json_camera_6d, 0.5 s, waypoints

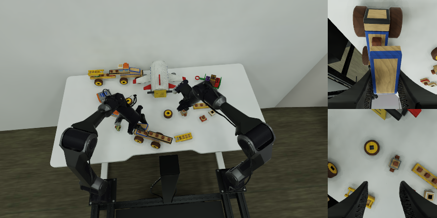R 104 -25 949, -19 23 95, 74 -61 30, 43. L -102 89 969, 48 56 67, 28 -83 49, 31. Camera 1007, -1 -50 -87
{"right": {"position": [0.104, -0.025, 0.949], "rotation": [-0.647, -0.760, 0.054, 0.738, -0.607, 0.295], "gripper": 0.043}, "left": {"position": [-0.102, 0.089, 0.969], "rotation": [-0.831, 0.048, 0.554, 0.277, -0.827, 0.489], "gripper": 0.031}}

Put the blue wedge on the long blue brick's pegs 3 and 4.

{"right": {"position": [0.117, -0.028, 0.958], "rotation": [-0.614, -0.787, 0.058, 0.767, -0.577, 0.280], "gripper": 0.044}, "left": {"position": [-0.101, 0.099, 0.967], "rotation": [-0.820, 0.020, 0.573, 0.308, -0.828, 0.469], "gripper": 0.000}}
